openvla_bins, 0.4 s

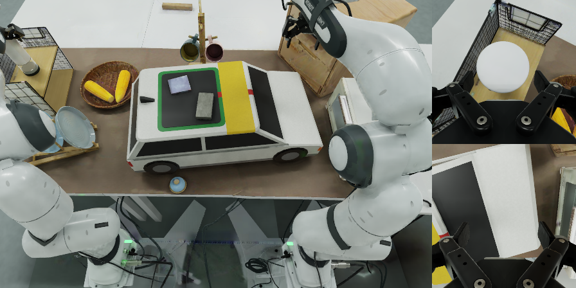R 284 -320 872, 0 48 88, 99 10 -6, 87. L -779 -376 985, -26 -5 96, 88 -43 22, 88. Camera 979, -2 -48 -88

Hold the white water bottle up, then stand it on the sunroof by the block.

128 128 128 128 128 128 255 127 128 134 128 128 128 255
